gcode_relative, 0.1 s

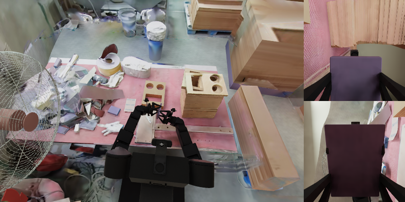R 480 11 150, 30 94 18, 2 18 -98, 71. L 525 20 153, 30 -94 -15, -1 -16 99, 71. Camera -183 37 1282, 57 3 -82, 10 -99 3

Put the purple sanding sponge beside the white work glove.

T1 G91 G1 X0.0 Y0.0 Z0.0 A0.0 B0.0 C0.0 S66.5
T2 G91 G1 X0.1 Y0.3 Z0.4 A0.0 B0.0 C0.0 S64.0
